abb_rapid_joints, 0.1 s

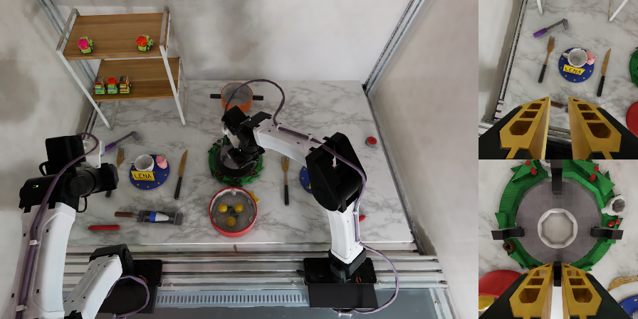R joints 41 119 91 -51 2 5, 340 -33 64, 16 10 -98, 56 -83 1, 8. L joints 11 49 51 -59 -1 0, 220 342 200, 55 10 -83, 18 -98 0, 21. Camera -109 -6 850, 50 -1 -86, -1 -100 1
T_ROB_R: MoveAbsJ [40.5,118.7,90.7,-51.1,1.7,4.9], vmax, fine, tool0;
T_ROB_R: g_MoveTo 8.0;
T_ROB_L: MoveAbsJ [10.8,49.2,51.4,-58.7,-1.1,-0.2], vmax, fine, tool0;
T_ROB_L: g_MoveTo 21.3;

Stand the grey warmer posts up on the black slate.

T_ROB_R: MoveAbsJ [40.5,119.5,90.1,-50.8,1.1,4.9], vmax, fine, tool0;
T_ROB_R: g_MoveTo 1.7;
T_ROB_L: g_MoveTo 22.5;
